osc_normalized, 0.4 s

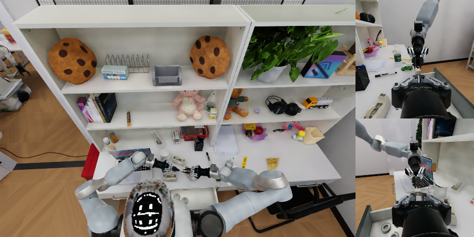R 373 -148 161, 24 91 -32, 97 -25 0, 16. L 380 -110 157, -20 -93 -30, -98 21 -1, 6. Camera -108 -64 1288, 65 -4 -75, -4 -100 2

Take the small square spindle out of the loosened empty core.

[0.000, 0.000, 0.000, 0.000, 0.000, 0.000, 0.40, -0.002, -0.001, 0.000, 0.000, 0.003, 0.004, 1.00]
